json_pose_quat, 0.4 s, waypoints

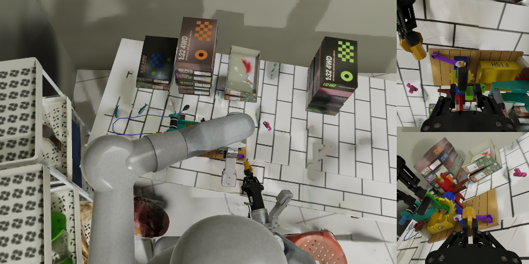R 376 -139 108, 98 18 -8, 9 -79 -61, 5. L 438 -50 182, 13 1 -99, 4 100 1, 29. Camera 68 54 1236, 38 -1 -93, 2 -100 2
{"right": {"position": [0.376, -0.139, 0.108], "rotation": [0.275, -0.716, 0.172, -0.618], "gripper": 0.005}, "left": {"position": [0.438, -0.050, 0.182], "rotation": [0.067, 0.020, 0.998, 0.005], "gripper": 0.029}}

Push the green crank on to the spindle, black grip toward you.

{"right": {"position": [0.375, -0.128, 0.108], "rotation": [0.189, -0.738, 0.100, -0.640], "gripper": 0.000}, "left": {"position": [0.453, -0.048, 0.215], "rotation": [0.046, -0.080, 0.995, -0.020], "gripper": 0.014}}
